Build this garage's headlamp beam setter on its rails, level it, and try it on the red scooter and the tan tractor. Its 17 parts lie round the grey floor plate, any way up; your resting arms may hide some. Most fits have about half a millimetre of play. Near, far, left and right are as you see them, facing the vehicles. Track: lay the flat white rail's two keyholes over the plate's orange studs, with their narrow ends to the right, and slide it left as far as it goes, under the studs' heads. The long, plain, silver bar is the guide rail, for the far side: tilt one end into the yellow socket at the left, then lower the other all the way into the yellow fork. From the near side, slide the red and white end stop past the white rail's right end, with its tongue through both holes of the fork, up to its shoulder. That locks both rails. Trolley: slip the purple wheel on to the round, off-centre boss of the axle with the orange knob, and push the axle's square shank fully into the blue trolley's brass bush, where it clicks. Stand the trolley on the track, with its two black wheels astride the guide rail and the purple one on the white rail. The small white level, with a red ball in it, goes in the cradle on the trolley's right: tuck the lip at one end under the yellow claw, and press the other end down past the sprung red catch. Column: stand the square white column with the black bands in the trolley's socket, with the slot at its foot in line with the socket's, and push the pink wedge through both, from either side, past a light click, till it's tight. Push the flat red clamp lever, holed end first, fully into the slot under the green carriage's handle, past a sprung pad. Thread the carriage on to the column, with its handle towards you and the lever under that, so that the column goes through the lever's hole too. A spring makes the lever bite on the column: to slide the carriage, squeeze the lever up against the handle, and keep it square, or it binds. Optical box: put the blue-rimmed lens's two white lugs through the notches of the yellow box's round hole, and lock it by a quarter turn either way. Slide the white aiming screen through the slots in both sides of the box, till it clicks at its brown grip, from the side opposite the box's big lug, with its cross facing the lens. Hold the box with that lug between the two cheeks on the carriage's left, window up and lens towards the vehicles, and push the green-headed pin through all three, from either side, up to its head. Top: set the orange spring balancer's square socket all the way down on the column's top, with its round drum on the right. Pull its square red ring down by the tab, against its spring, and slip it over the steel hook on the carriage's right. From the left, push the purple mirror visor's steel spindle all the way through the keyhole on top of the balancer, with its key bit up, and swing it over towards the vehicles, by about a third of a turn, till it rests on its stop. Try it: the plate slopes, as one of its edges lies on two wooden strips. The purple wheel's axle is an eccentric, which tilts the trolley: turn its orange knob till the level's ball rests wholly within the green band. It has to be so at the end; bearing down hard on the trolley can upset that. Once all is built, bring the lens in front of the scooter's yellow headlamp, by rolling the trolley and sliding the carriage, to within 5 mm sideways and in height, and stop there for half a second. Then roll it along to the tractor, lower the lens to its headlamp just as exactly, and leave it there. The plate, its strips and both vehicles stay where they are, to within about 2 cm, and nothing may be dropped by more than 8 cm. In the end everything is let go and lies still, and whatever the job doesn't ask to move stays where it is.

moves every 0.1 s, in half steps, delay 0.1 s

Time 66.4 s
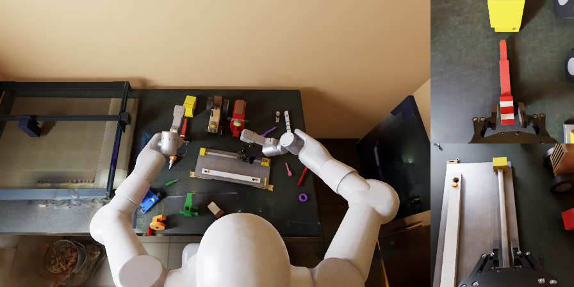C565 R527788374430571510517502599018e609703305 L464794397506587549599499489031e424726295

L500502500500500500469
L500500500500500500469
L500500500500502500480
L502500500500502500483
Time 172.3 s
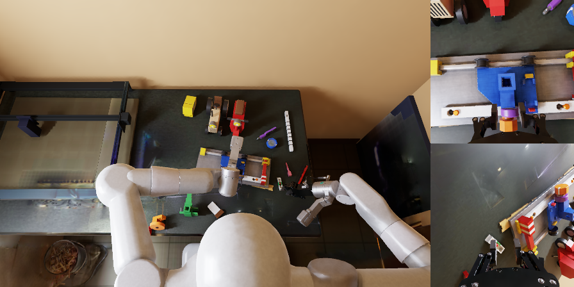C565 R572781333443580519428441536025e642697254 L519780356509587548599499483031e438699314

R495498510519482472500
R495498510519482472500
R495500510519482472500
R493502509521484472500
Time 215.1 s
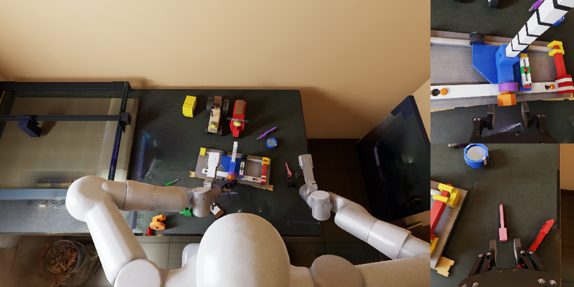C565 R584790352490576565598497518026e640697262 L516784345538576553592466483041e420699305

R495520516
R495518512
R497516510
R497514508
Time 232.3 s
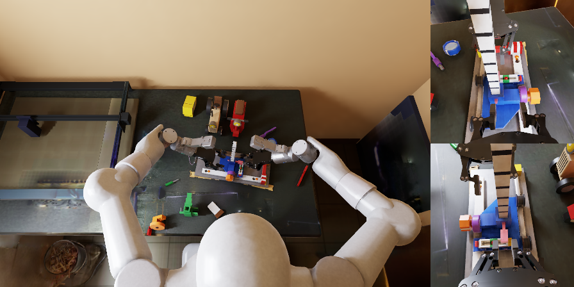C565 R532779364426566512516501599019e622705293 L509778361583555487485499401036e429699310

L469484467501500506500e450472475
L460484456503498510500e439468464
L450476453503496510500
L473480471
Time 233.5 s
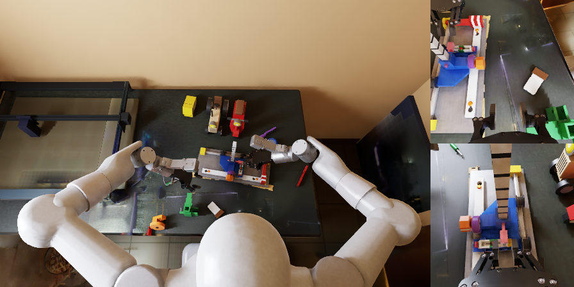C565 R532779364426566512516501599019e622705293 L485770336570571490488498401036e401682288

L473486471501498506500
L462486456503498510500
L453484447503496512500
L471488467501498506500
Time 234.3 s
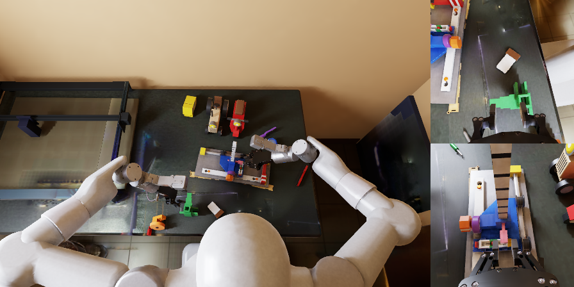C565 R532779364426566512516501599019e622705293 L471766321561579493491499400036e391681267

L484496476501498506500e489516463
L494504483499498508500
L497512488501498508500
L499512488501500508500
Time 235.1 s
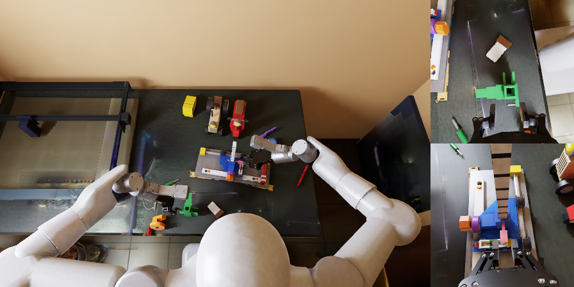C565 R532779364426566512516501599019e622705293 L468768315552585496493500400036e389683260

L501508490
L500504496
hold
hold
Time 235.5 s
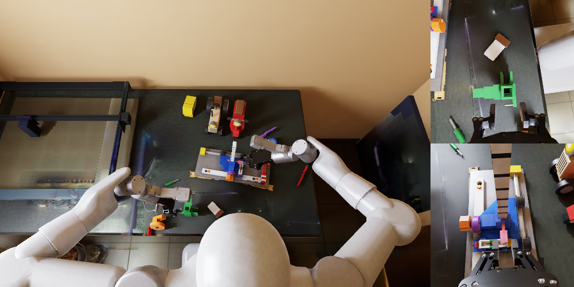C565 R532779364426566512516501599019e622705293 L468769314550586497493500400036e389683260

hold
L508520497
L516534498
L521536494
L516528496
L509516495
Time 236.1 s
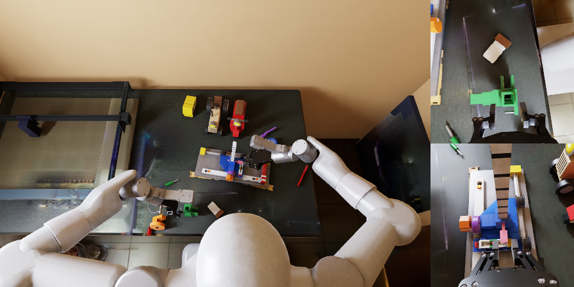C565 R532779364426566512516501599019e622705293 L471775314550587497494500400036e390683264

L506514497
L508514501
L508514499
L508512499
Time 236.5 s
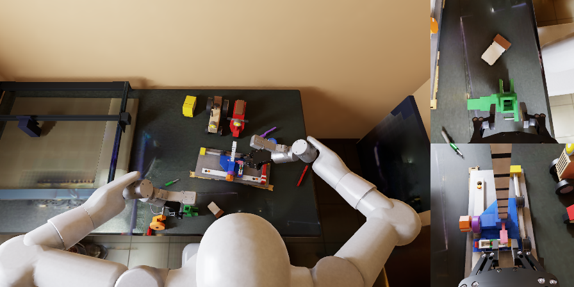C565 R532779364426566512516501599019e622705293 L473778313550587497494500400036e390683266

L504508498
L504510498
L506512501
L504508498e502512504
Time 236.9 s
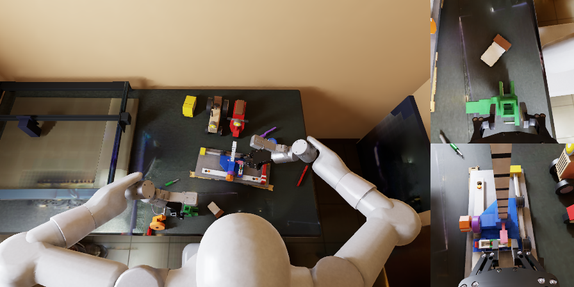C565 R532779364426566512516501599019e622705293 L474780313550587497494500400036e391684268

L502504500e500512500
L502504502
L500502502498500500464
L500500502500500500464
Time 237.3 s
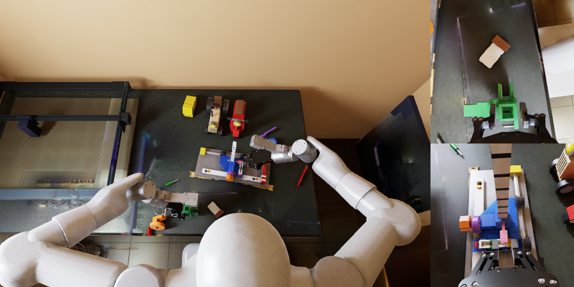C565 R532778364426566512516501599019e622705293 L474781313550586496493499400030e391685268

L500500502500500500476
L502500502500500500477
L502500502500500500477
L500500502500500500477
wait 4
L500464502
L500430500
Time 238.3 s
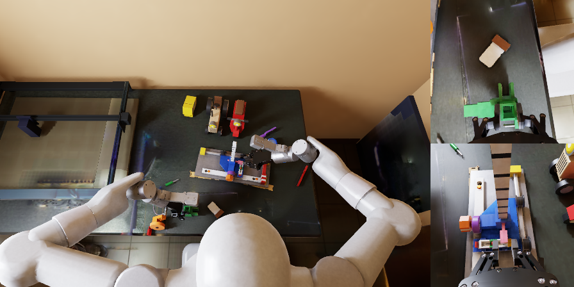C565 R532778364426566512516501599019e622705293 L474780312550587495493498400023e391685268

L503442506
L503478506
L502496502
L502498500
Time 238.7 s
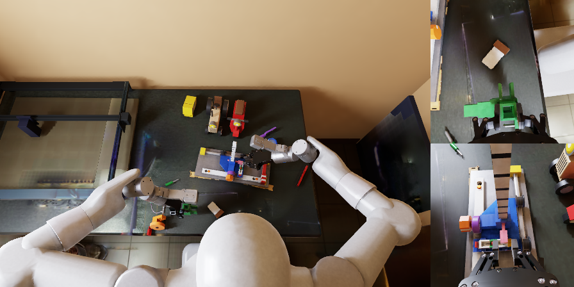C565 R532778364426566512516501599019e623705293 L474772313550587496493499400023e390684265

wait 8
R515502491507490489500
R530504485512482477500
R538502479513480473500
R540500478513480471500
R544498476515478471500
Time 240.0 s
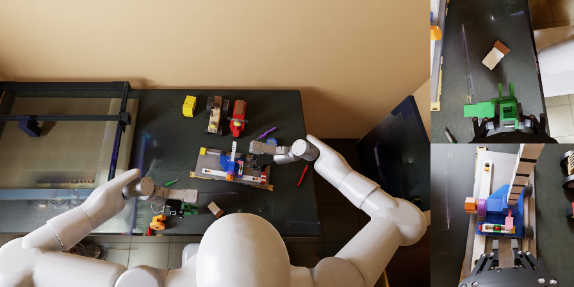C565 R538779360436576509504491600019e624701293 L474772313550586496493499400023e390684265

R547496474515478471500
R549498472515480471500
R549496470515480473500
R551496469513478473500
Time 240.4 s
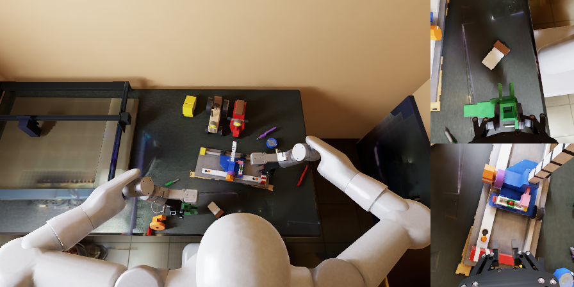C565 R547779355452587509485482597019e628695290 L474772313550586496493499400023e390684265

R555496469513480471500
R553498469515480471500
R553498467515478471500
R553498467513478471500
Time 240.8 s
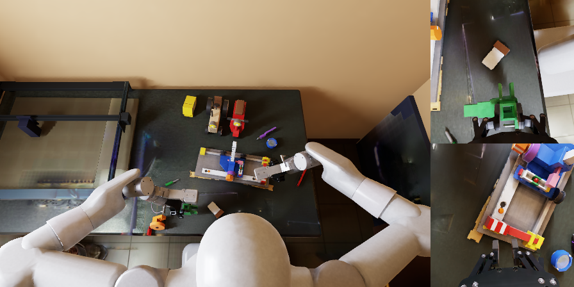C565 R558779349469594512466477591019e631691286 L474772313550586496493499400023e390684265

R551498471513480473500e517494471
R549500470513480473500e517498471
R549502470513480473500
R547506470513480473500
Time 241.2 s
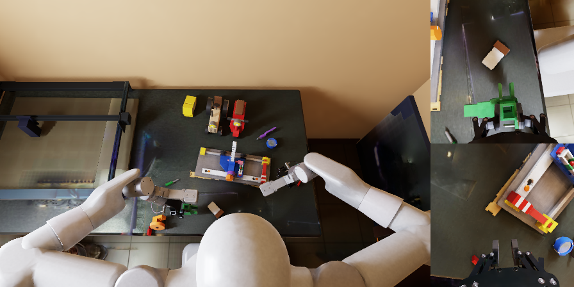C565 R568778343487597518448477582019e634689280 L474772313550586496493499400023e390684265

R545506474513480473500
R542508476513480471500
R540510478513480471500
R536514481511478473500
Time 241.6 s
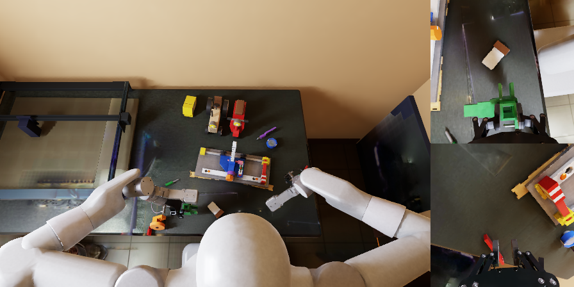C565 R578780339504596528432482571019e636688277 L474772313550586496493499400023e390684265

R532514485510480475500
R517510490505488484500
R513512491505490484500
R516514498508486481500
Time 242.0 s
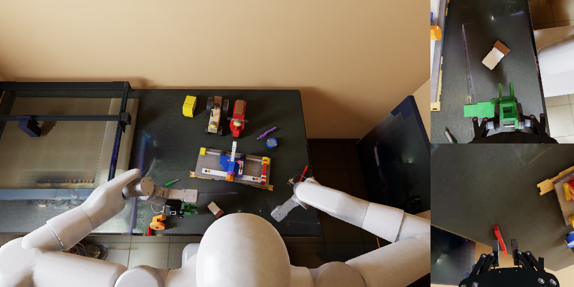C565 R584781338515592536422489562019e637688276 L474772313550586496493499400023e390684265

R513518493506486482500
R507512493503492490500
R503514494503492492500e492490517
R506514501503490488500e488490525
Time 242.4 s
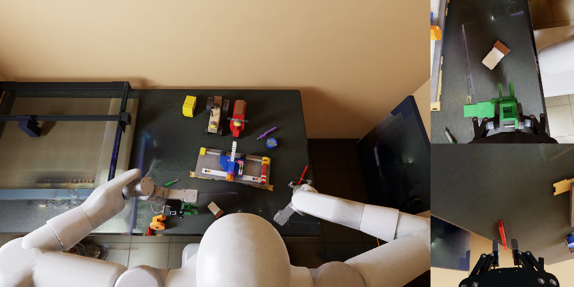C565 R586783337521589541417494555019e636688278 L474772313550586496493499400023e390684265

R505510507505488486500
R505512507507490487500
R506512501503494490500
R502510496
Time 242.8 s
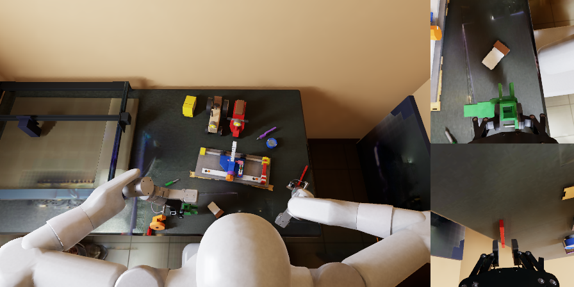C565 R587785339526585547413499549019e634687281 L474772313550586496493499400023e390684265

R502504498
R502504496
R502504496
R500504496
R502504498
R502504498
R500504496
R500504496
R500504498
R502504498
R500504498
R502504496
R507522507
R513536515
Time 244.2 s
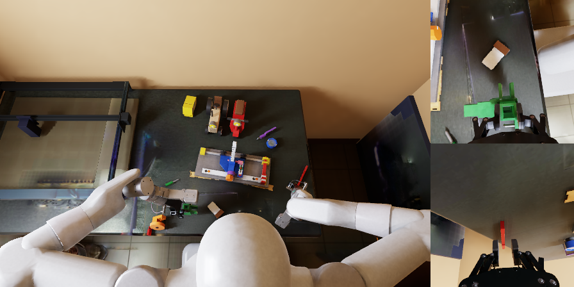C565 R587786339526584547413500549019e633688282 L474772313550586496493499400023e390684265

R515540513
R511534509
R507528507
R506522505
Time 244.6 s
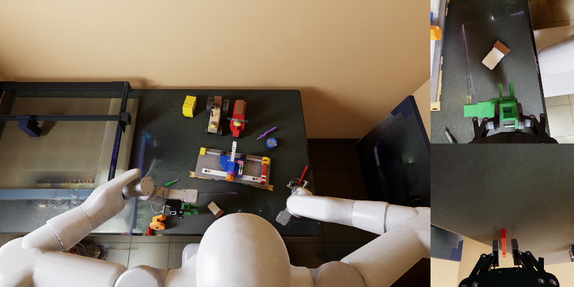C565 R589792342526584547413500549019e632689284 L474772313550586496493499400023e390684265

R506520503
R506516503
R504516502
R504516502
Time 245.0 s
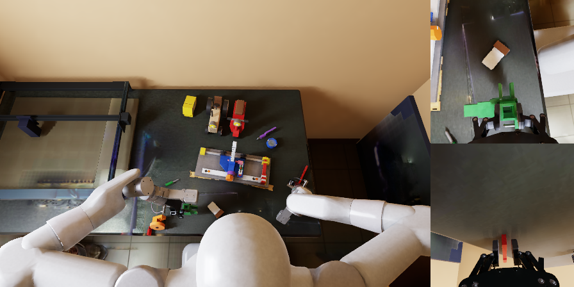C565 R590795344526584547413500549019e631690285 L474772313550586496493499400023e390684265

R504514500
R502510498
R500508496498500500482
R500508496500500500482
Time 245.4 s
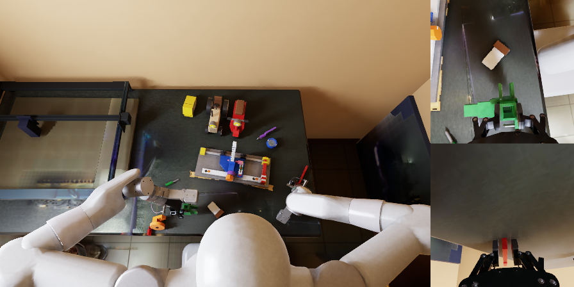C565 R591796344526584547413500549014e631691286 L474772313550586496493499400023e390684265

R500508498500500500491
R500506496498500498495
R500506496498498498495
R500506496498498500495e503508494
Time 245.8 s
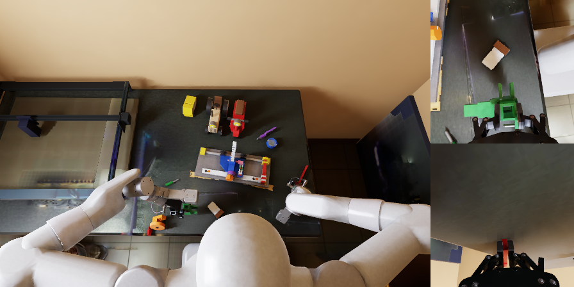C565 R591796345527584547413500549007e631691286 L474772313550586496493499400023e390684265

R500506496
R503508494
R503506494
R503506494
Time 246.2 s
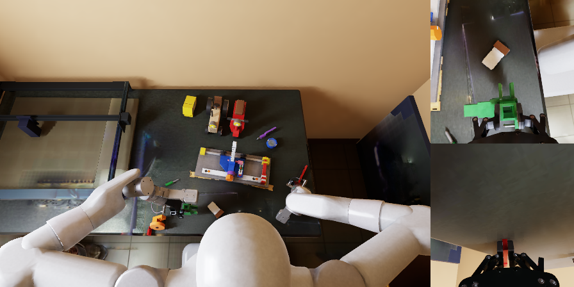C565 R590796345526584547413500549007e631692285 L474772313550586496493499400023e390684265

R503506494
R503506494
R503506494
R503506494
R503506494
R503506494
R503506494
R503506494
R503470494
R503436494
R500446504
R499476510
R500496504
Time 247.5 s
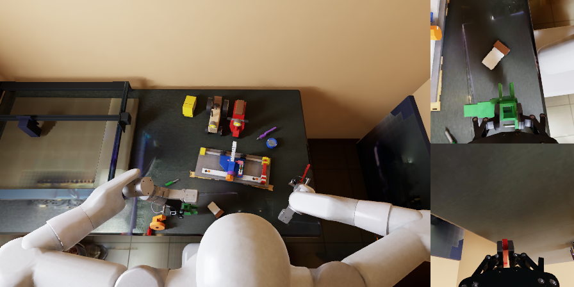C565 R591789344526585546413501549007e633689282 L474772313550586496493499400023e390684264

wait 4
R472486499493506509495 L500498502513502493490
R444474497484510519495 L500496504525504488490
R449474505491506515495 L498500498519502490490
R451474505493506513495 L499500494517500492490
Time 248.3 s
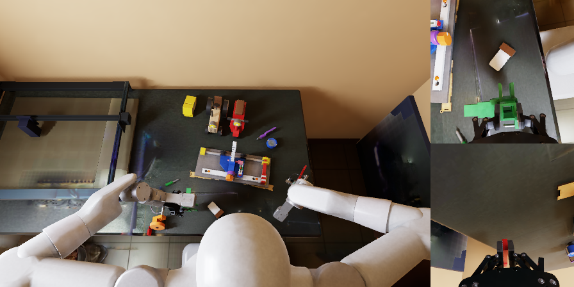C565 R585786343522589539415498553007e632688284 L474771314554584505492511401023e389685259

R442472499487508515495 L496500498521502490490
R439468504491506515495 L496500496519502490490
R439468504491506515495 L496502498519500492490
R438468500489508515495e477476532 L498500498523500490490
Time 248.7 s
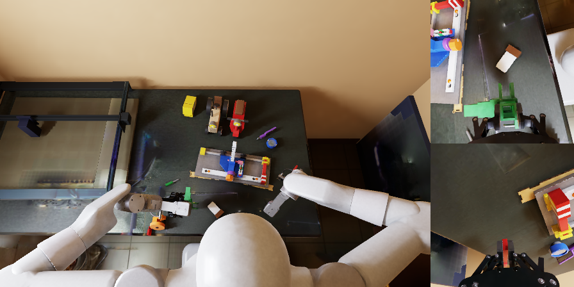C565 R574781342514594530419494558007e630686288 L474771315559579516492526404023e388686250

R439468506491508513495e475472534 L498500496521502490490
R441466508491506513495 L496500496519502492490
R437466504491506515495 L496500498523500492490
R439466504491506513495 L496500498521500492490
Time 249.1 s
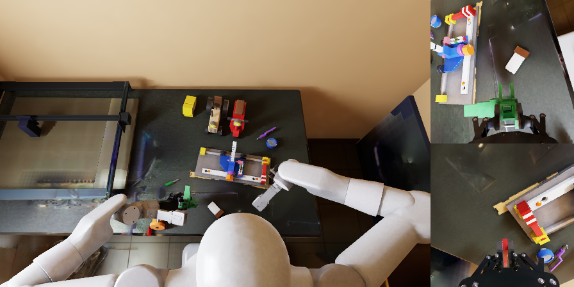C565 R561775341505598520423491563007e625683294 L473770316564571529493543410023e388688241

R440468502491506511495e471476529 L497502494519500492490
R435468504491508513495e467470531 L494500497523500494490
R443468507493506511495 L494502497521498494490
R443468505491506511495 L494500497521498494490e501488490
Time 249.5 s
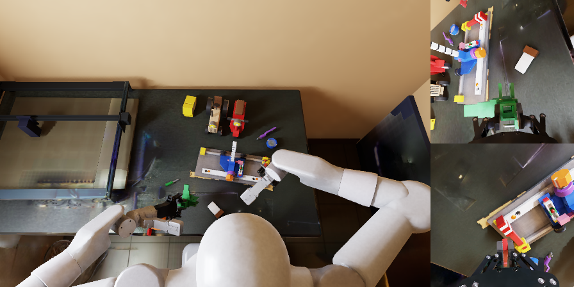C565 R548769340496599512427489568007e620680299 L473769316568562540495558419023e388688235

R436466502489506513495 L494502497523498494490e500484496
R438470502491506511495e468480523 L492506495520498496490
R440472500491508511495e468476523 L492504495520498498490
R440468502491508511495 L492502497522498498490
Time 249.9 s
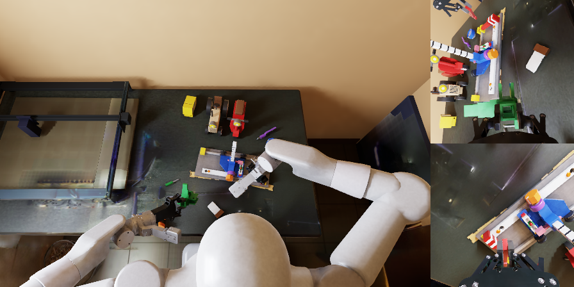C565 R536762340487599505432488572007e615678303 L472768317569551551498572430023e389686234

R442470503493506511495 L492502497520496496490
R440470500491506513495 L492504497520496498490
R436470498489506513495 L494504497522496498490e496494524
R440474500489506511495e466484519 L494502497520494498490e495494530
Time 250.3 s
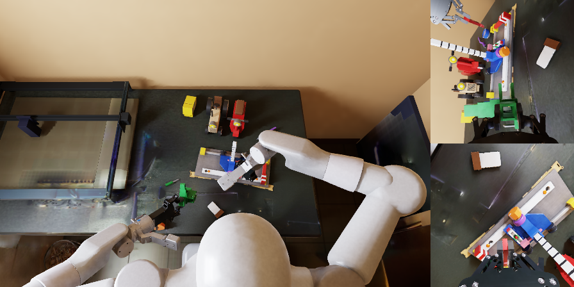C565 R524756340479598499437487576007e609676307 L471767318569539561502583444023e388686234

R438474498489506513495e466482517 L494506495520494502490
R438470502491508511495 L492504497522492502490
R440470500491506511495 L494504497520494502490
R438472498491506513495 L494504495518492502490
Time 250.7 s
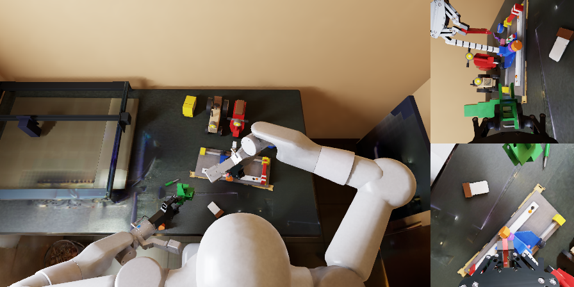C565 R511750339470595492442488580007e603674310 L469766319565528570504591460023e388686240

R436472496489508515495 L494502499522490504490
R438474496489508513495 L496504496520492504490
R438476496487508513495e469500513 L496504496518490504490
R434474496487508515495e469502513 L494504497518486506490
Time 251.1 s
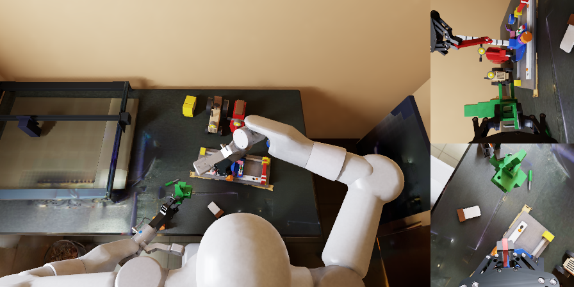C565 R499743339460590486447489584007e598676313 L468765320559517579505597475023e388689246

R440476498489508513495 L498504498516488505490
R438474494487508515495 L498504496516488505490
R434476492484510519495 L496502498518484506490e506540517
R440478494486508517495 L498504496516486505490e505540509
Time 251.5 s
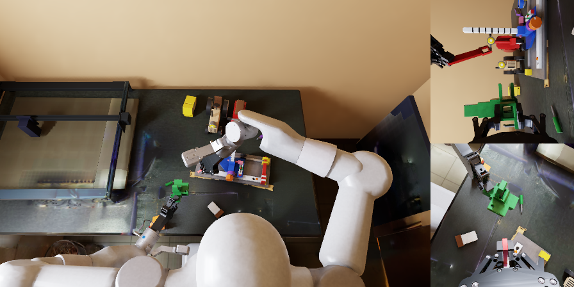C565 R486737338449584481453492588007e592677315 L466764321550508586503599489023e388694254

R440480492484508517495 L494504495515482507490
R435478490482510518495 L494504497515480509490
R451488491487508515495 L502502498512486505490
R461492490487508515495 L500502498511484507490
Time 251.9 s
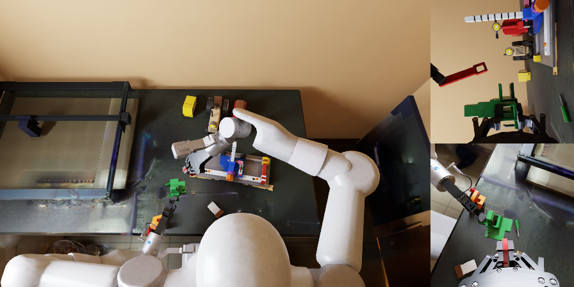C565 R474732336438574476460496591007e588682317 L465764321537500593498600501023e390703257

R461492490484510517495 L496500500511482509490
R465494491485510515495 L502502498509484507490e511544485
R480500494491504507495 L502502498506490503490e506528476
R484502495491504509495 L499506494
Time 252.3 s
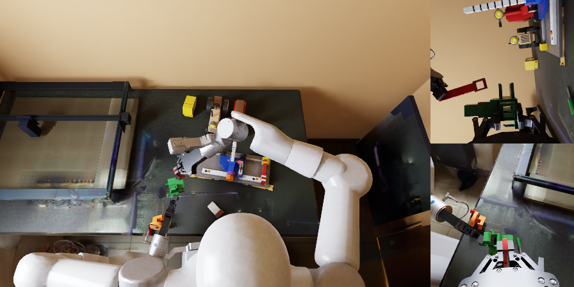C565 R467730335429565474465500594007e587688317 L464763321527494596492599508023e392710258

R481500492489506513495 L498504496
R483504490489508513495
R487504491491506509495 Le498500480
R493502493493502505495 Le496502476
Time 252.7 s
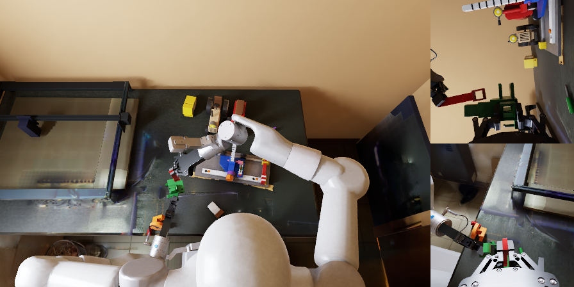C565 R463730334423558473469503595007e587693317 L465764321526494596492599508023e393711256

R495504493491504507495 L496504498
R495506491489506511495 L498504498
R497512490489506513495
R495512489489506513495
